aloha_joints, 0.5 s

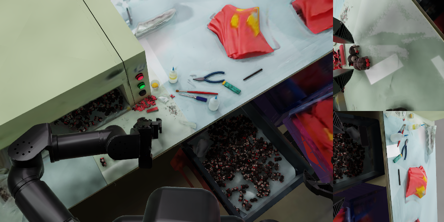R joints 36 -25 -78 -153 -27 69 71, 261 -436 201, 76 31 -58, 39 -92 2, 94. L joints -87 46 -107 -121 -56 -3 -68, 470 101 23, 59 -3 -81, 5 100 0, 44. Camera 51 16 1142, 38 2 -92, 1 -100 -2
[-1.513, 0.806, -1.861, -2.104, -0.979, -0.048, -1.190, 0.46, 0.627, -0.429, -1.366, -2.664, -0.476, 1.211, 1.233, 1.00]

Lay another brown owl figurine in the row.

[-1.504, 0.804, -1.866, -2.106, -0.983, -0.040, -1.188, 0.25, 0.627, -0.429, -1.366, -2.664, -0.476, 1.211, 1.233, 1.00]
